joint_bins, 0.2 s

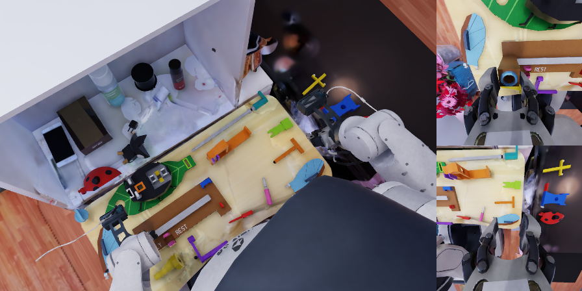R joints -142 -52 126 -142 -44 11 75, 251 -369 218, 43 0 -90, 0 -100 0, 46. L joints 99 -66 -59 -111 71 34 -75, 296 193 86, 25 0 -97, 1 -100 0, 42. Camera 131 39 1150, 25 -17 -95, -57 -82 0

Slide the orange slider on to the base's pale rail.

128 128 128 128 128 128 128 91 122 127 134 127 136 132 118 0
